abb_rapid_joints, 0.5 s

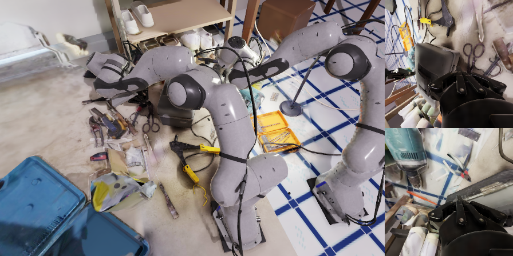R joints 9 35 24 -101 -32 152 18, 636 160 142, 32 16 -93, -55 83 -5, 0. L joints 12 49 34 -75 -45 86 60, 571 504 143, -9 -55 -83, 12 82 -56, 0. Camera -261 474 1056, 57 -13 -81, -23 -97 0
T_ROB_R: MoveAbsJ [9.2,35.4,24.5,-101.1,-31.6,152.4,17.5], vmax, fine, tool0;
T_ROB_R: g_MoveTo 0.0;
T_ROB_L: MoveAbsJ [12.0,48.8,34.5,-75.3,-45.3,86.2,60.0], vmax, fine, tool0;
T_ROB_L: g_MoveTo 0.0;

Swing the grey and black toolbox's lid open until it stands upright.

T_ROB_R: MoveAbsJ [14.0,48.2,22.6,-81.9,-32.3,148.8,13.5], vmax, fine, tool0;
T_ROB_R: g_MoveTo 0.2;
T_ROB_L: MoveAbsJ [7.7,44.0,34.4,-87.5,-47.1,90.7,60.5], vmax, fine, tool0;
